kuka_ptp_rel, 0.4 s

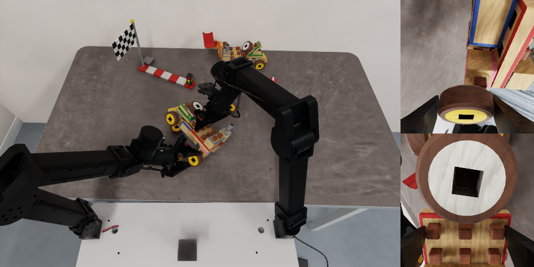R joints 26 115 100 -73 -32 -18, 314 -53 137, -23 49 -84, 63 -58 -51, 77. L joints -48 81 32 14 23 -86, 198 -18 116, 21 -83 -52, 33 -44 83, 51. Camera -142 -32 836, 52 -1 -86, 0 -100 1

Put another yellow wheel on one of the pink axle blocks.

R: PTP_REL {A1 0.48, A2 0.02, A3 -0.14, A4 0.27, A5 -0.06, A6 0.00}
R: GRIP(36.3)
L: PTP_REL {A1 -0.13, A2 0.34, A3 -0.02, A4 0.67, A5 -0.18, A6 0.13}
L: GRIP(9.7)
